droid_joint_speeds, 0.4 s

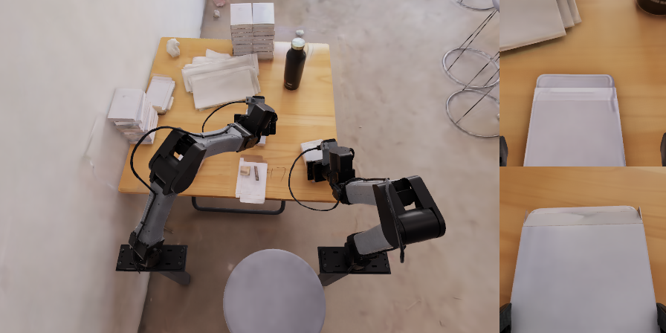R joints 13 84 20 25 0 0, 329 -233 36, 75 17 -64, 22 -97 0, 86. L joints -41 128 89 -3 -28 -26, 484 -12 73, 80 -8 -59, -7 -100 4, 98. Camera -177 -8 956, 47 2 -88, 1 -100 -1

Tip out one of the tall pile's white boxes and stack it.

[0.01, -0.06, 0.02, -0.02, 0.01, 0.01, 0.15, 0.17, -0.40, -0.65, 0.33, 0.17, 0.25, 0.00]
